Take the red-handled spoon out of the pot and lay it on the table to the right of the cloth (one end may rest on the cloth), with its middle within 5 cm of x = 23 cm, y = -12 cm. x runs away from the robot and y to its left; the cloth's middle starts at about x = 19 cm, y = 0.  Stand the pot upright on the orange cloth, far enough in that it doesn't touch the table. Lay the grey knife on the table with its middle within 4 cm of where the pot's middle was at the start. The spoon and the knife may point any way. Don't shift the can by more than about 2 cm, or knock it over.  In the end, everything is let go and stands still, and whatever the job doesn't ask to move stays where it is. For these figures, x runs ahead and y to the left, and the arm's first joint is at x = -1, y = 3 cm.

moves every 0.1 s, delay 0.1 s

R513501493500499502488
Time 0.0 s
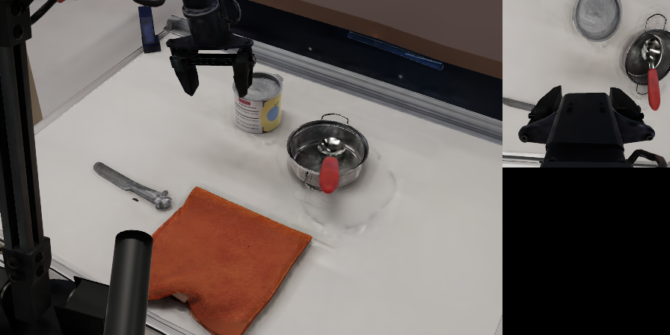C543 R491611403516599498405516525057

R526500486501498504488
R529500484501500503493
R532502482501502503500
R531503482502499504500
R529504483502500504500
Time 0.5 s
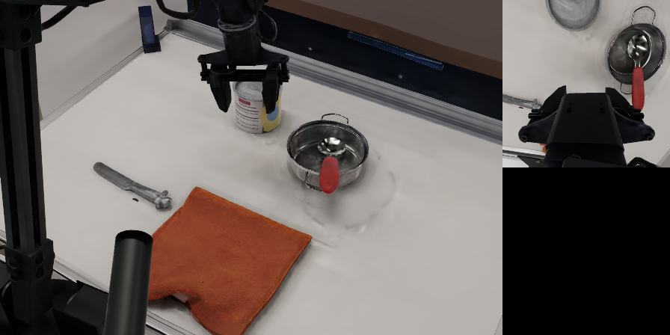C543 R501613397511599497402512518045

R530505482502501504500
R530506483501500504500
R528506483501501503500
R518504489501502502500
R514504493501501502500
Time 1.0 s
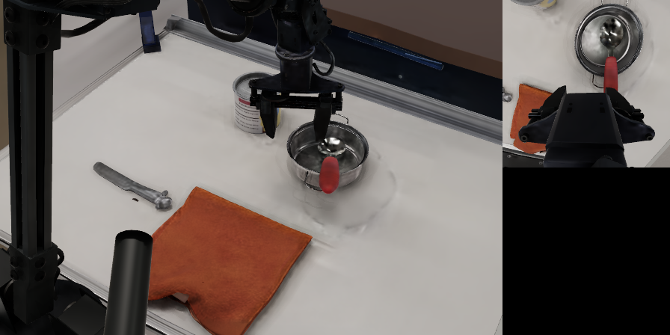C543 R514616388506600499401506515045

R514504494501500502500
R514506492501501502500
R513503493502501502500
R511502496
R510501497
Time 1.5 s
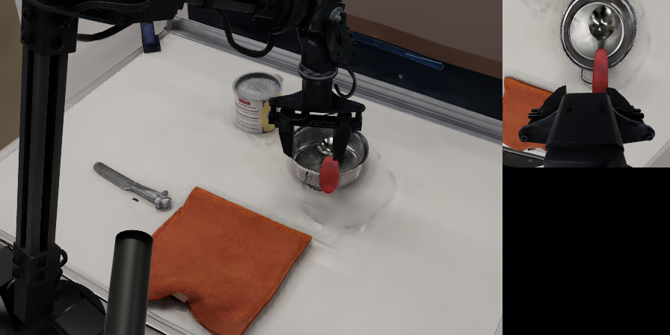C543 R518619384502600498401502513045

R509500498501500501500
R509501498
R509501497
R507500497
R505499499
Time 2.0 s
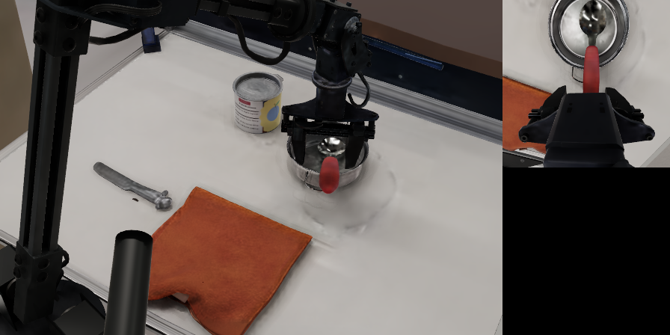C543 R521620383501600498401501513045

R504498500
R503498500
R502497501
R503498501
R503498500
hold
